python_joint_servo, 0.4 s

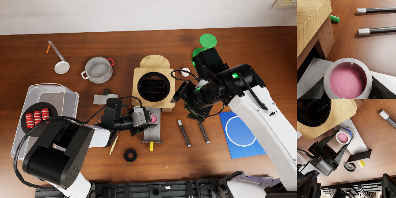R joints 21 87 81 -73 -20 60, 262 -90 208, 6 39 -92, -59 -73 -35, 74. L joints -20 106 28 36 48 36, 269 8 38, 18 -88 -44, -98 -20 -1, 44. Camera 67 26 796, 36 -1 -93, -4 -100 0
right.servo_j([0.361, 1.511, 1.419, -1.282, -0.341, 1.047])
right.gripper.move(0.074)
left.servo_j([-0.355, 1.854, 0.482, 0.626, 0.842, 0.629])
left.gripper.move(0.044)

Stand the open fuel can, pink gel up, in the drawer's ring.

left.servo_j([-0.352, 1.864, 0.472, 0.627, 0.850, 0.623])
left.gripper.move(0.000)
